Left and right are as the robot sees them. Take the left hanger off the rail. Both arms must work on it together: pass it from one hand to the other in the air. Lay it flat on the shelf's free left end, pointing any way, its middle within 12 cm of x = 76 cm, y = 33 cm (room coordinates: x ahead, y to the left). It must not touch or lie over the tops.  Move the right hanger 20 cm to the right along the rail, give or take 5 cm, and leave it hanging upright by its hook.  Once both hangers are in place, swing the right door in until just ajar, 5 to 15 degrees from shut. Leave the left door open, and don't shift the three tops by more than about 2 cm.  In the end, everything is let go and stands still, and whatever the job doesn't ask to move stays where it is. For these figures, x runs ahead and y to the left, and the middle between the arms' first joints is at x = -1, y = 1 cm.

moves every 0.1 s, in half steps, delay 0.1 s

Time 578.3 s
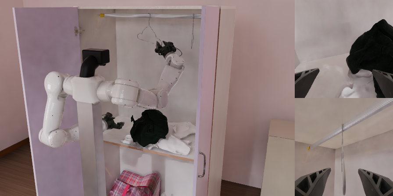C517 R523554742466451580592502540042e512618627 L454687721556512582580517442079e374663604

R492488512502496500500
R493490507
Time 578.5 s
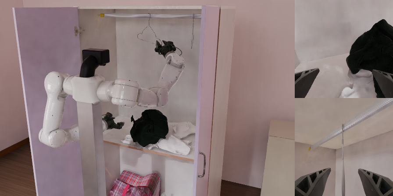C517 R522553743464451579591501542042e512616629 L454687721556512582580517442079e374663604

R497492505500498500460
R496494501500498500460
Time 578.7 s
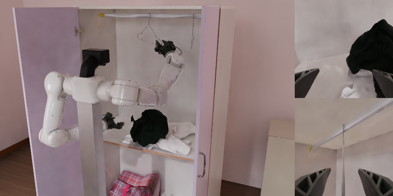C517 R522553744464451579591501542028e512615629 L454687721556512582580517442079e374663604

R498496498500498500472
R498498498500498498492
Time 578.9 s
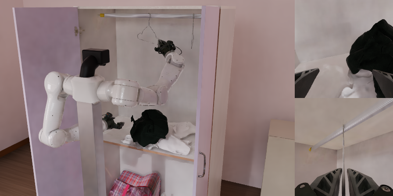C517 R522552744464450579590502543006e512614629 L454687721556512582580517442079e374663604

R500498500500500498494
R500498500500500500494
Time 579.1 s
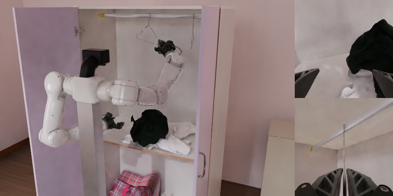C517 R521552744463451579590501543006e512614629 L454687721556512582580517442079e374663604

R500498500500500500494
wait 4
R501492496507500503494
R503486493511500504494
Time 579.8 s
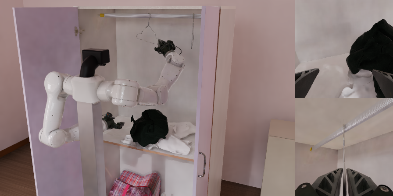C517 R522551744464449578590501543006e512614629 L454687721556512582580517442079e374663604

R503488491513500506494 L494474499509506503464
R504494489513500506494 L488448498517512507464
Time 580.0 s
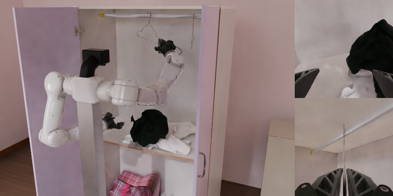C517 R522550743465445576591500542006e511614630 L454686721558511581579518441066e373663604

R514500465507500505494 L480426499524518510477
R527504443 L479418497526522512495
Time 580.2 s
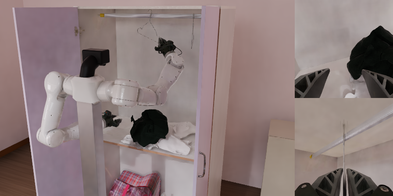C517 R522549740465442574590501543006e511617629 L452678721562506578575525438044e368662605

R536510425498498498494 L480416501528522512500
R536518421493496497494 L484416503531522513500
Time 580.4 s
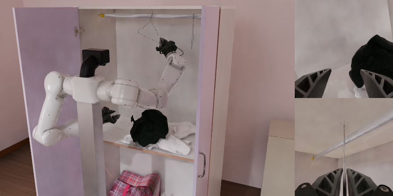C517 R526549733465443574590501544006e513621625 L450670721568501573569534436044e363660608

R513538441483492493494 L489420510531522513500
R490552463472486488494 L494422513528522512500
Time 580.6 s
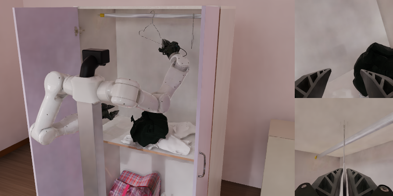C517 R527552726462448576589502546006e516624621 L449662721574497568562544435044e358659612

R481556473469484485494 L502424522528520512500
R483552472469484485494 L507424527530522511500
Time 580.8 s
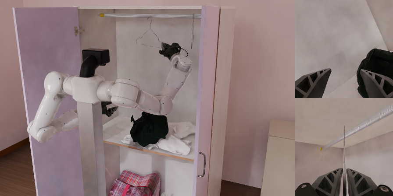C517 R525558724454459579586503552006e519625618 L449655723579494562555552435044e355658617

R483552472469484487494 L512426535530522511500
R481550473469486487494 L513432542531520513500
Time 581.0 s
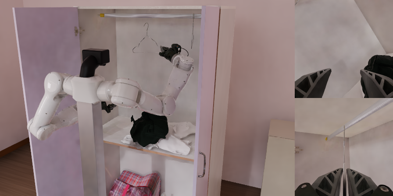C517 R523562722449468580583505555006e522625616 L450649725583491556550558436044e354657622

R481546473471486485494 L520434547531520513500
R481546473471484485494 L523434553530520511500
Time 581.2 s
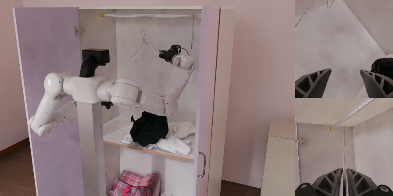C517 R521568719443479580580508559006e525624613 L452643728587490548542567438044e353656630

R484546474469484487494 L523438551528518510500
R484548476469484487494 L518444548524514508500
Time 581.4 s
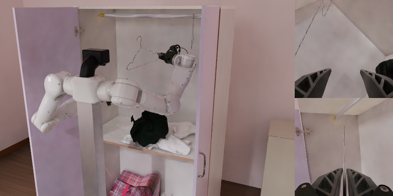C517 R518574716436494577576512564006e528621611 L455637734592489539533576444044e354653641

R486542478473486486494 L511460533515508506500
R489536480476488488494 L506470523511504502500
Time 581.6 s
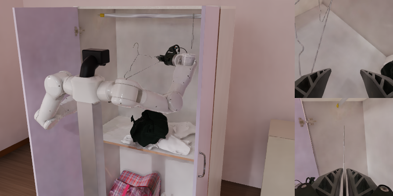C517 R516578714433502574573515566006e530619610 L456634736593489535530579446044e356652646

R493522485485494492494 L504486510506504501500
R497512492491496495494 L499496504
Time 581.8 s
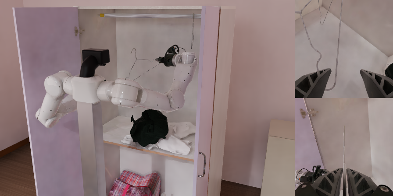C517 R515582712430511570571518568006e532616609 L457631738594488533529581449044e356651649

R497506494e512486488
Re510490488
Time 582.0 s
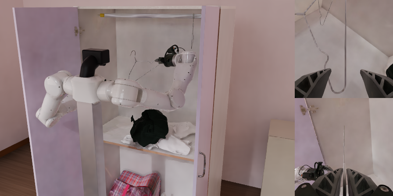C517 R514583712429513569570519569006e533615608 L457631738594488533529581449044e356651649

R506500499
hold
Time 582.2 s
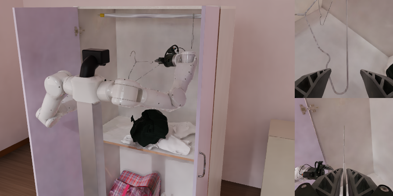C517 R515583711429513569571519568006e533614607 L457631738594488533528581449044e356651649

hold
hold
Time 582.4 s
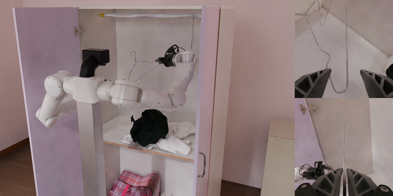C517 R515583712429513569571519568006e533614607 L457631738594488533528581449044e357651649

hold
L520504513498498500500
L536508522498496500500
L538502522497496496500
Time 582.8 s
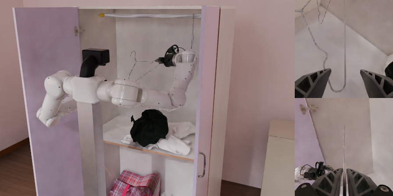C517 R515583712429513569571519568006e533614607 L459633740594490534528581448044e358651650

L521496515
L518496513
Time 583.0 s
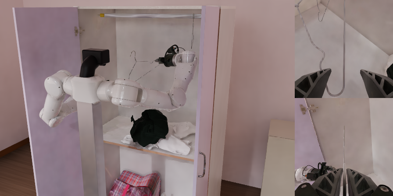C517 R515583712429513569571519568006e533614607 L462633742593489535529580448044e361652652

L519500515
L518498513
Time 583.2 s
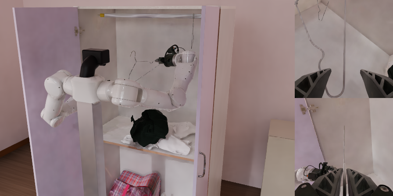C517 R515583712429513569571519568006e533614607 L464633743593489535529580448044e363652653

L514498514
L514498512
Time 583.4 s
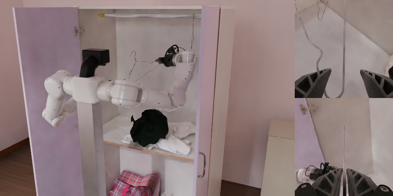C517 R515583712429513569571519568006e533614607 L465634744593489535529580448044e364652654

L514498510
L514496510
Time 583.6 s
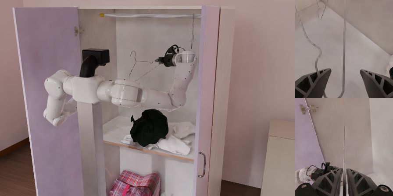C517 R515583712429513569571519568006e533614607 L466634745593489535529580448044e366652655

L514498510
L509496505500498500460
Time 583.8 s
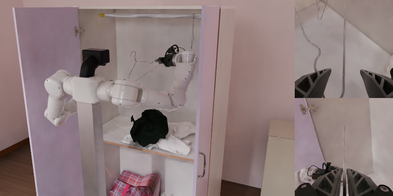C517 R515583712429513569571519568006e533614607 L468634747593489535529580448044e367652656

L504496501500498500460
L504494497502500498470
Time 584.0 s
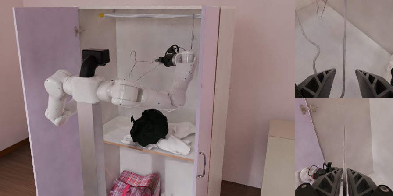C517 R515583712429513569571519568006e533614607 L468634747593489536530580448020e367652656

L502498498502500498490
L502498498500502500495
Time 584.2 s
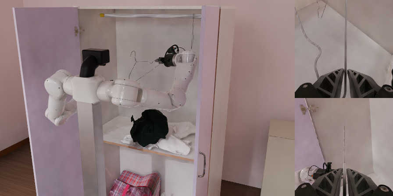C517 R515583711429513569570519569006e533614607 L468634747593489536530580448006e367652656

L504498497500502500495
L502498500500500500495
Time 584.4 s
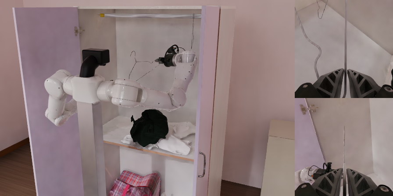C517 R515583711429513569570519569006e533614607 L468634747593489536530580448006e367652656

hold
hold
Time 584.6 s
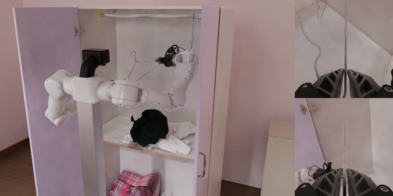C517 R515583711429513569570519569006e533614607 L468634747593489536530580448006e367652656

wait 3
R500500500500500500537
R500500500500500500537
R500500500500500500528
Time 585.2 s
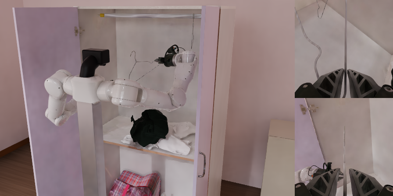C517 R515583711429513569570519569024e533614607 L468634747593489536530580448006e367652656

R500500500500500500508
hold
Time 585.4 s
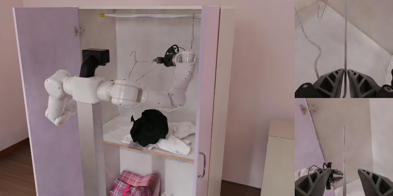C517 R515583711429513569570519569041e533614607 L468634747593489536530580448006e368652656

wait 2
L476504524
L451508549
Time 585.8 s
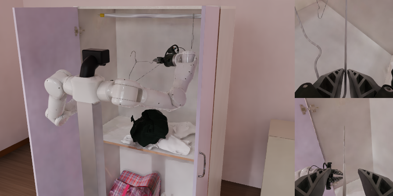C517 R515583711429513569570519569041e533614607 L467634747593488535530580447006e367651657

L433522562492492501495
L432528556484484503495
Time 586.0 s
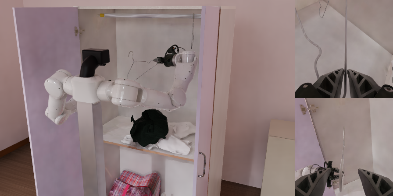C517 R515583711429513569570519569041e533614607 L463635752593488536531579447006e367650658

R492530487501510506500 L448538531476480504495
R482560477504520513500e492598439 L461544511472476505495
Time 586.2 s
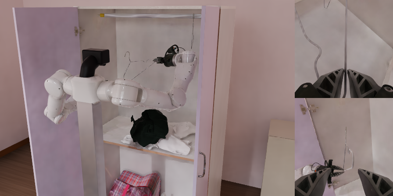C517 R514583711430512571572518567041e533616606 L456638757590492543534575444006e365650657

R474602464503524520500e471634414 L471544495472476503495
R471626458500526522500 L471544495470478501495
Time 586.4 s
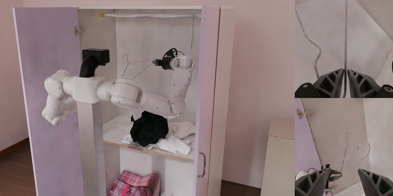C517 R513587709436506577576520562041e531626600 L453642758586498552538570440006e363651654

R466628455500526524500 L475546494470478501495
R462626456502526526500 L473542496470476503495
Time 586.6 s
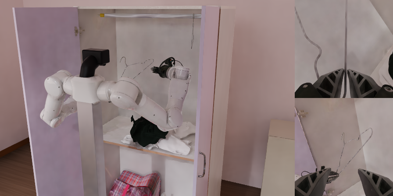C517 R511598705444501583580525554041e525640592 L450646759581504559543563436006e362653650

R464620453502528526500 L475540494470478501495
R465622449500528526500e394578384 L475538494472478501495
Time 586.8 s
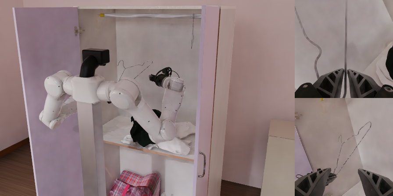C517 R508608701453494588584530546041e516651582 L447651759575512565549556433006e361654647

R470618442500526524500e396554377 L477546496472478501495
R475618437498526523500 L479550495470478501495
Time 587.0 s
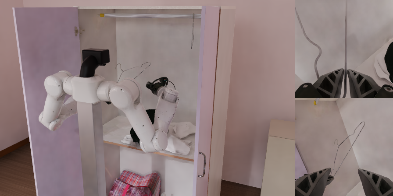C517 R505618696464489592585536538041e505659572 L444655758569519569554550432006e362655645

R486610429495526519460 L481560497470478503495
R489606423493524517460 L486562498470480503495
